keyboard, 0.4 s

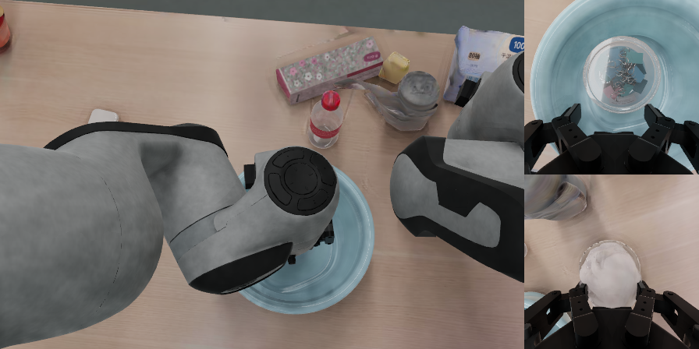R 268 783 242, 2 100 0, 92 -2 -40, 56. L 24 821 159, -4 100 1, 99 3 10, 85. Camera 883, 0 95 31, 100 0 0

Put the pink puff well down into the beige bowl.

R> f12 x39 L> a1 f1 w12
